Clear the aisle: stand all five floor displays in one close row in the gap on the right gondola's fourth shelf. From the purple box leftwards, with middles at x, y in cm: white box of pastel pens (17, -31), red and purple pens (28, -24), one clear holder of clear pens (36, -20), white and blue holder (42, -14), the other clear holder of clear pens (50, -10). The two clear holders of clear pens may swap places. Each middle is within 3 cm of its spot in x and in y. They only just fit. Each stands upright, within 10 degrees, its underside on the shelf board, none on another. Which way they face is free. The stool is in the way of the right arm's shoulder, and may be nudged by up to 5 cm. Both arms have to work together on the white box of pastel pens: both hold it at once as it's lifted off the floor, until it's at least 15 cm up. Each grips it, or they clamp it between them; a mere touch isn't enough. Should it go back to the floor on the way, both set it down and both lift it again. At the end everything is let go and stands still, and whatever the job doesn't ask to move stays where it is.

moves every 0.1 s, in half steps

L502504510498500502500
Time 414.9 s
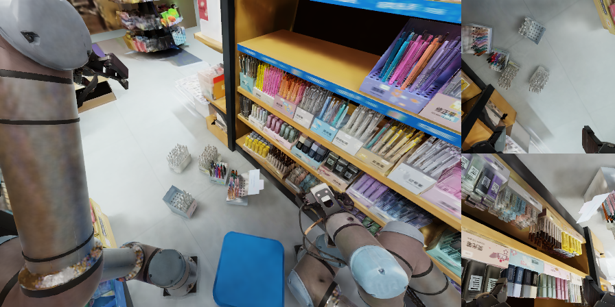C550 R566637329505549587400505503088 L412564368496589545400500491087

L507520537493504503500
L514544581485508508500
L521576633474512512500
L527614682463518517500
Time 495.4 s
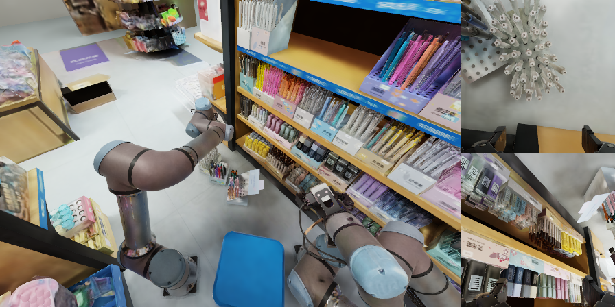C550 R566637329505549587400505503088 L470699452511597522424494565087

L506500511496450485500
L504500511498460490500
L503498509499470492500
L501498506499482496500
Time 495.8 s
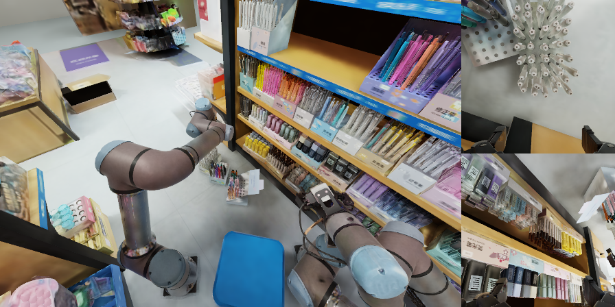C550 R566637329505549587400505503088 L471699453512597522413499550087

L501496504501490496500
L501496504
L502496502
L500496502
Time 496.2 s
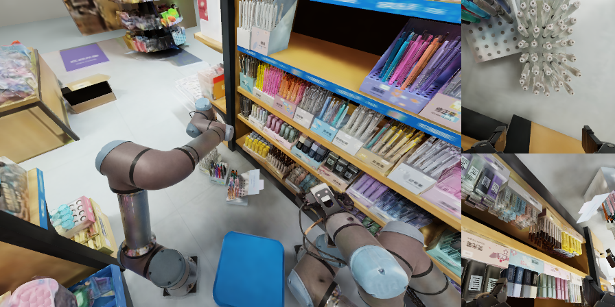C550 R566637329505549587400505503088 L471699454512597523412500547087

hold
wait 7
L500512498
L499524496
L497536493
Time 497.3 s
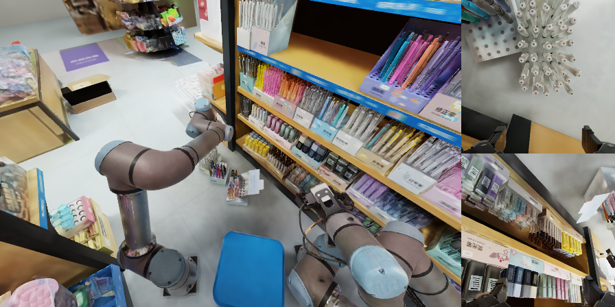C550 R566637329505549587400505503088 L471699454513596523412500547087

L497544493
L497542493
L497544493
L497546493
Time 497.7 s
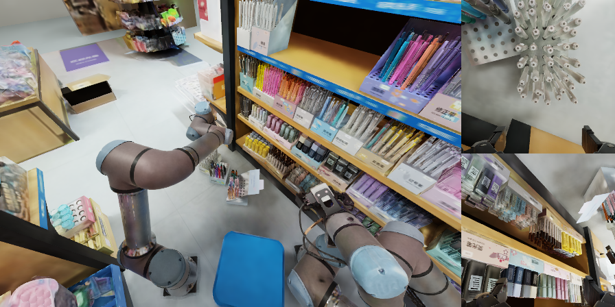C550 R566637329505549587400505503088 L470704453513596523412500547087

L495548491
L495550491
L495544491
L492534487
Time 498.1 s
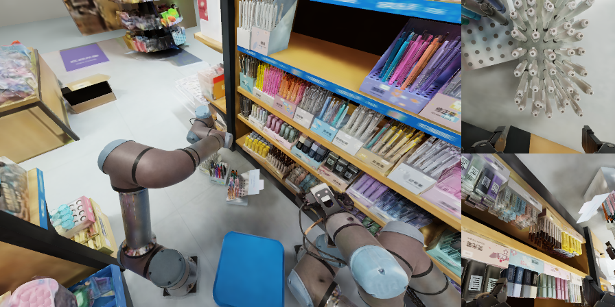C550 R566637329505549587400505503088 L470709452513596523412500547087

L491524480
L487516476
L485510476
L485504476
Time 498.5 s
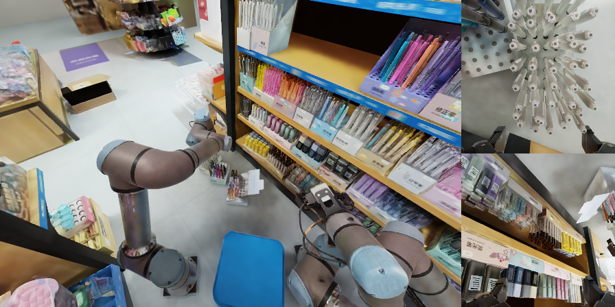C550 R566637329505549587400505503088 L469712449512597523412500547087

L487504478
L489502478
L491502480
L490502482
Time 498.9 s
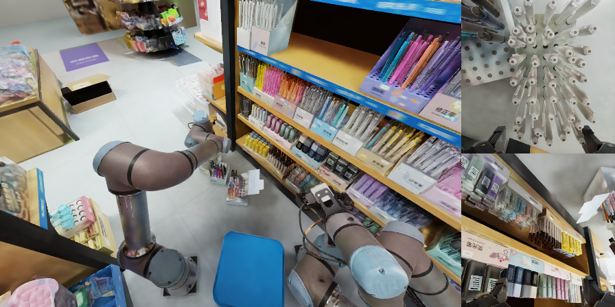C550 R566637329505549587400505503088 L467712446512597523412500547087

L492502485
L492502487
L494500487
L494500489
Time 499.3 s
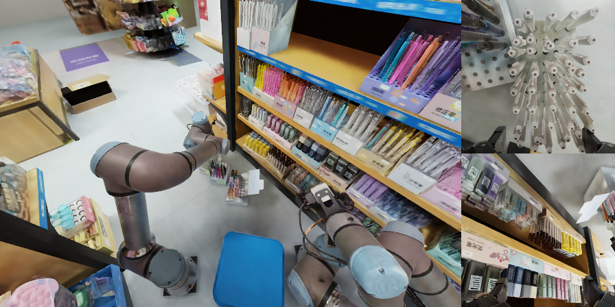C550 R566637329505549587400505503088 L466712445512597523412500547087

L494500489
L495500491
L495502491
L495502491
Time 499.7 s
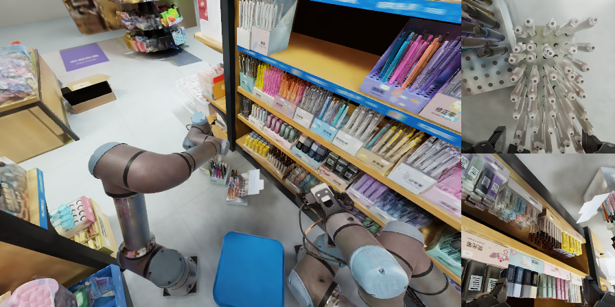C550 R566637329505549587400505503088 L465712443512597523412500547087

L497502493
L497500493
L497500493
L497500493
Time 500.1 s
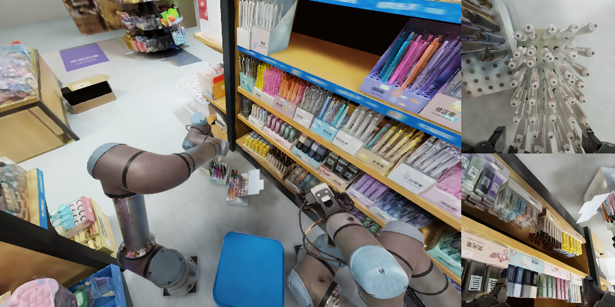C550 R566637329505549587400505503088 L465712442512597523412500547087

L497500493
L497500493
L497500493
L497500493
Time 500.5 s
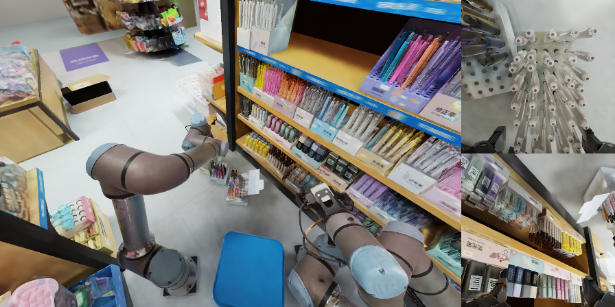C550 R566637329505549587400505503088 L465712441512597523412500547087

L497502495500498500460
L498502498500498500460
L498500498500498500460
hold
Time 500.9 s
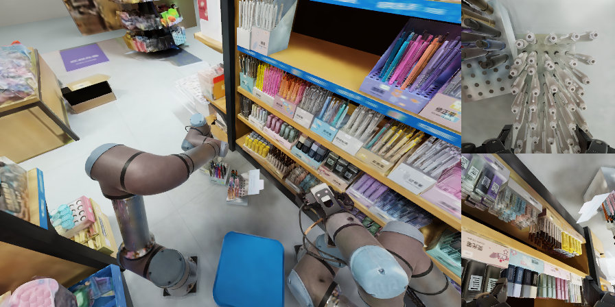C550 R566637329505549587400505503088 L464712441512597523412500547070

L500500500500500500460
L500500500500500500460
L500500500500500500460
L500500500500500500460
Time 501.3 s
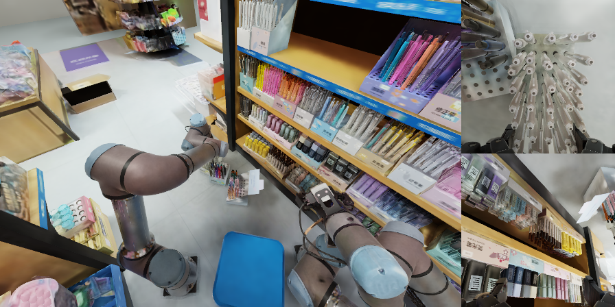C550 R566637329505549587400505503088 L464712441512597523412500547067

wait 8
L500490500
L500480500
L494480501500516500490
L490482502500534500490
L486486502500548500490
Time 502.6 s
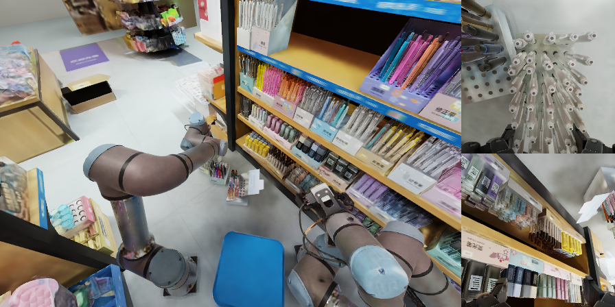C550 R566637329505549587400505503088 L464711441513597522414500551067

L482492501500558500490
L480496499500564500490
L480498499500566500490
L478500499500568500490
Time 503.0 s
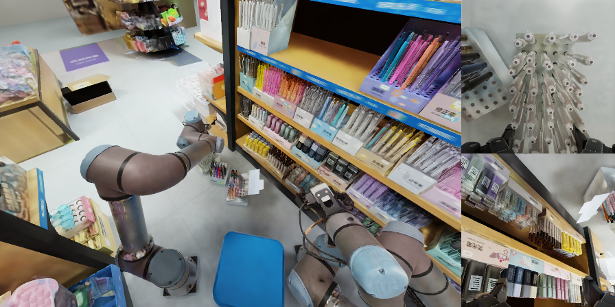C550 R566637329505549587400505503088 L462710440518597518428500569067

L478500499500568500490
L478500499500568500490
L478500499500568500490
L478500499500568498490
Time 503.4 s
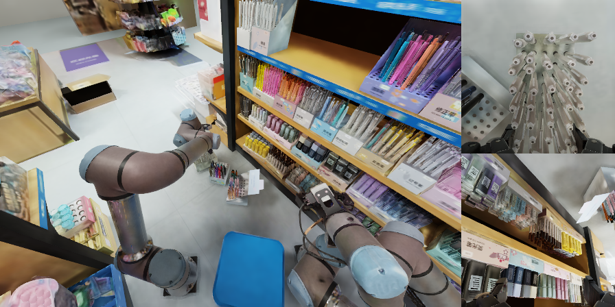C550 R566637329505549587400505503088 L458710440522597512453500588067

L478500501500568498490
L478500501500568498490
L478500501500568500490
L478500499500568500490
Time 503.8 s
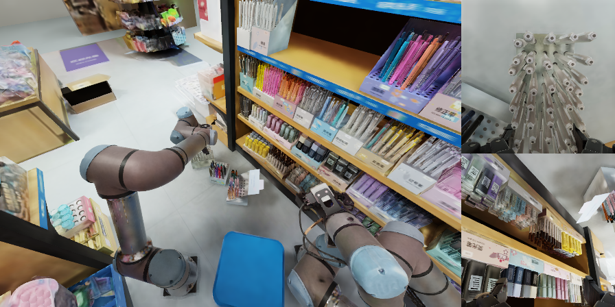C550 R566637329505549587400505503088 L456710440525597506476500597067

L478500499500568500490
L478500499500568500490
L478500499500568498490
L478498499500568498490
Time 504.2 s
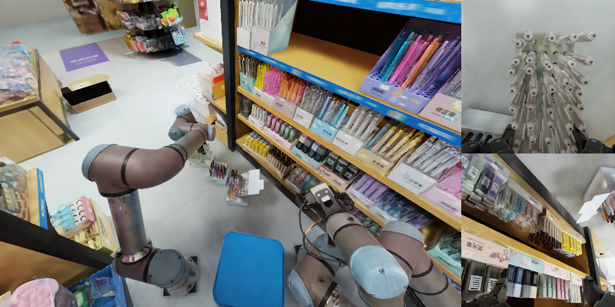C550 R566637329505549587400505503088 L453710440525597499504500600067

L476498498500568498490
L476498498500568500490
L476500498500568500490
L476500498500568500490
